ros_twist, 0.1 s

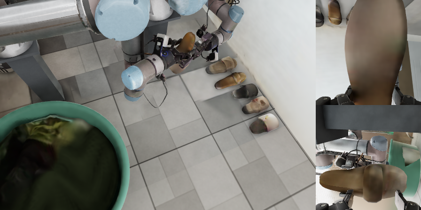R -145 -414 253, -33 92 22, 0 24 -97, 73. L -172 -352 343, 35 -92 -15, 94 35 5, 67. Camera -667 33 1003, 38 -23 -90, -38 -92 7

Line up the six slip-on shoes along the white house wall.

right_twist: {linear: {x: -0.026, y: 0.066, z: 0.015}, angular: {x: 0.01, y: 0.02, z: -0.02}}
right_gripper: {position: 0.072}
left_twist: {linear: {x: -0.002, y: 0.000, z: -0.003}, angular: {x: 0.00, y: 0.00, z: 0.00}}
left_gripper: {position: 0.028}
